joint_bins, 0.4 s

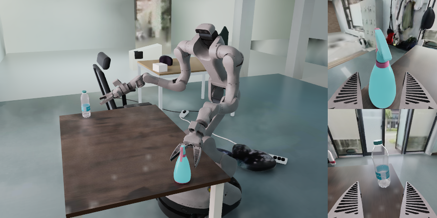R joints -68 -5 41 -122 13 -45 7, 487 -624 123, 80 -43 -43, -47 -88 0, 119. L joints 59 -1 -14 -117 -6 43 11, 616 427 99, 84 34 -43, 38 -93 0, 119. Base. Camera 1505 1320 838, -61 -71 -34, -76 65 0

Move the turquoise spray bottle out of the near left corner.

132 126 127 133 127 129 127 253 122 130 127 137 128 125 127 252 128 128 128
